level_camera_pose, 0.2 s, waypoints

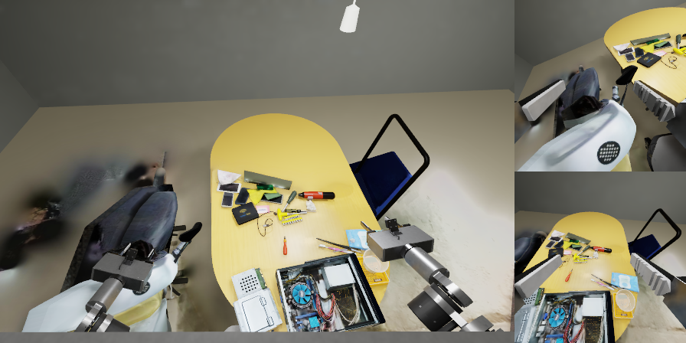R 379 718 383, -13 52 84, 98 -3 17, 78. L -411 820 337, -2 55 84, 95 28 -16, 78. Base. Camera 1214, -1 77 64, 100 1 0
R595680346487552584598497517078 L397705334498555584595528484078 B500500500

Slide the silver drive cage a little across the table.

R593681344485550585598496519078 L398707332499553585593531481078
